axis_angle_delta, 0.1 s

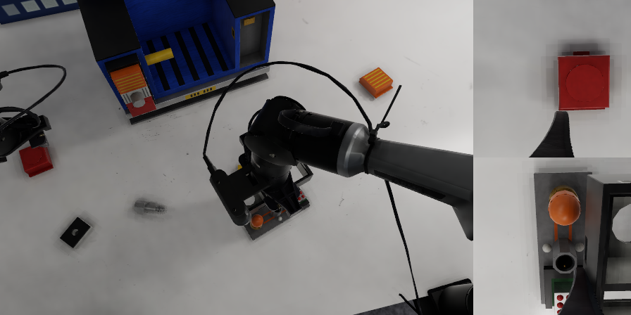R 261 -27 76, -1 -1 -100, 96 29 -1, 52. L 428 363 91, 23 4 -97, 16 -99 -1, 66. Camera 91 66 683, 36 -9 -93, -24 -97 0

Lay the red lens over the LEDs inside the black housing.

right gripper: 4.0
left position: 0.2 1.0 -0.5; rotation: 0.29 -0.32 0.90 1.7; gripper: 6.6
